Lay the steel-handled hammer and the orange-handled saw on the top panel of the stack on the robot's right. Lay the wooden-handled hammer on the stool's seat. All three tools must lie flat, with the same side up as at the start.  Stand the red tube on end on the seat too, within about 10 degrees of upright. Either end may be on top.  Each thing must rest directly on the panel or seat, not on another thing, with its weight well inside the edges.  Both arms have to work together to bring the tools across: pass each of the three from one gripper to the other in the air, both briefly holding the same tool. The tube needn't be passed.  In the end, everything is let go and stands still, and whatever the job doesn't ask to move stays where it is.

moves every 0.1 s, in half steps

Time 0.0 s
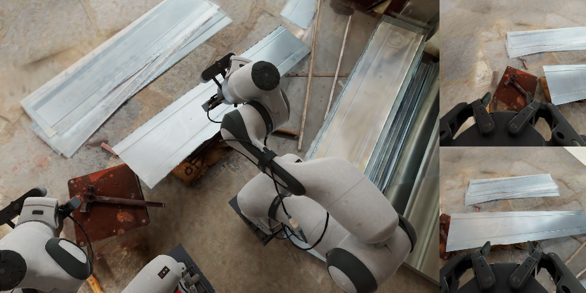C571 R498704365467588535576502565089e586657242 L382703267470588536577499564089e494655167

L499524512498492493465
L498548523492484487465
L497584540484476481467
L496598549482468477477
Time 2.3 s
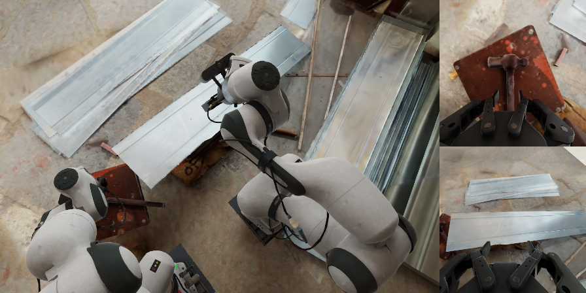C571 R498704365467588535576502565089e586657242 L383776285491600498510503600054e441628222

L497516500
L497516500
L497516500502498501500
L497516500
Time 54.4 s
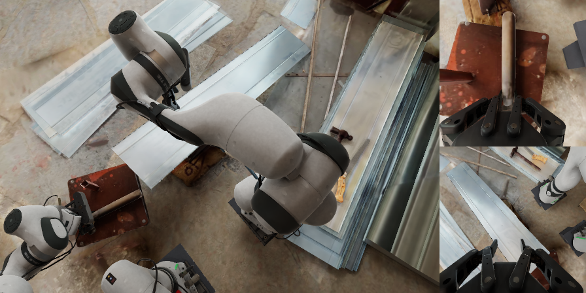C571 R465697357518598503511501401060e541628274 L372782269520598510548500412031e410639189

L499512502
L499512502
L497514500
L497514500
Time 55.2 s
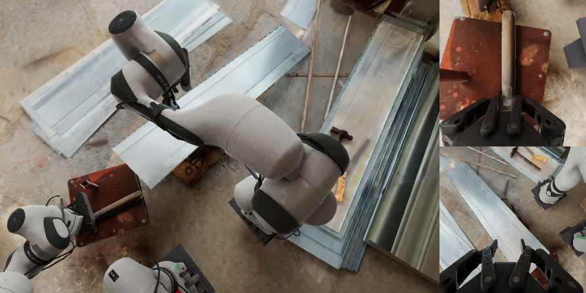C571 R465697357518598503511501401060e541628274 L372785269520598509547499412031e408640191

L500500500500500500490
hold
hold
hold
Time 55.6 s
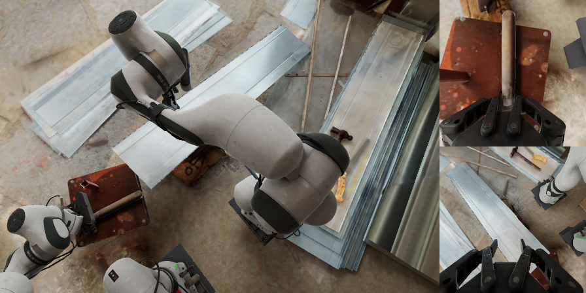C571 R465697357518598503511501401060e541628274 L372785269520598509547499412031e408640191

L500500500500500500529
L500500500500500500529
L500500500500500500529
L501500498500500500522
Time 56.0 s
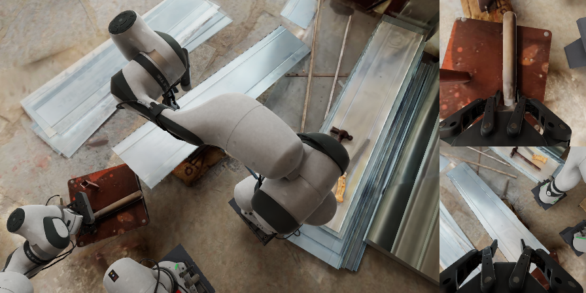C571 R465697357518598503511501401060e541628274 L372785269520598510547499412052e409640190

L496478495498500499512
L490452493
L481416486
L478398483
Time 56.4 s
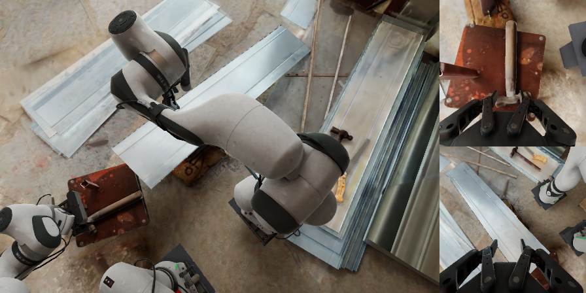C571 R465697357518598503511501401060e541628274 L368773267519598509547498412059e415638186

L471384478500500500530
L470380480503500500530
L470388477501500498527
L471402478500500500518
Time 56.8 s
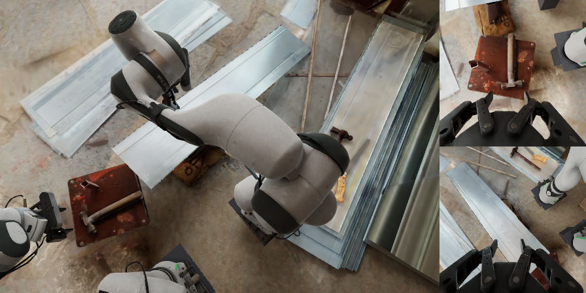C571 R465697357518598503511501401060e541628274 L361750263520598510548499412084e424639174

L476428485498502499509
L484448488
L495478494
L500494500
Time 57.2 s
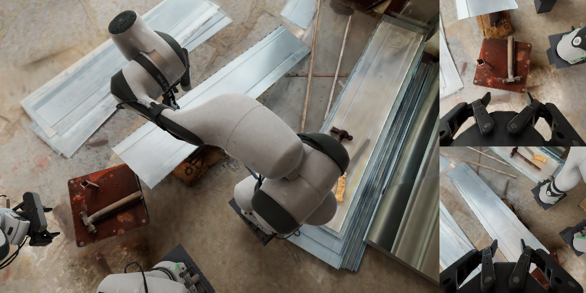C571 R465697357518598503511501401060e541628274 L358741261520598509547498412089e425639172

L503504500
hold
hold
hold
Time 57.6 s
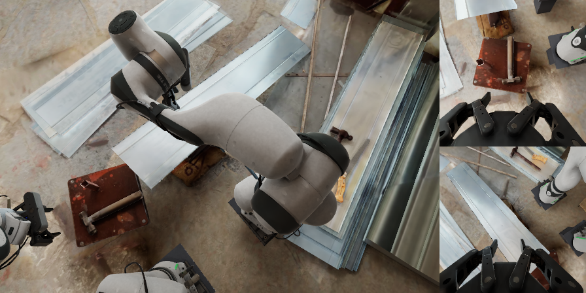C571 R465697357518598503511501401060e541628274 L359741261520598509547498412089e425640171

hold
hold
hold
hold
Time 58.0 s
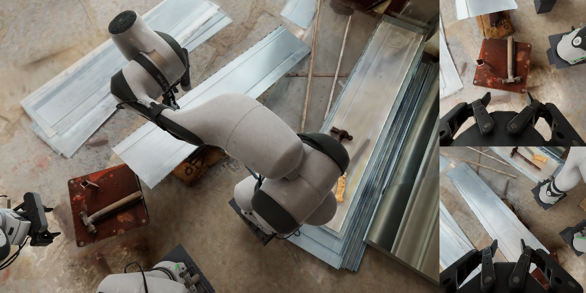C571 R465697357518598503511501401060e541628274 L359741261520598509547498412089e425640171

hold
hold
hold
hold
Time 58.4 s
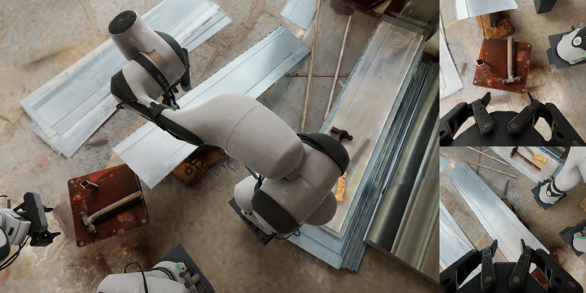C571 R465697357518598503511501401060e541628274 L359741261520598509547498412089e425640171

done
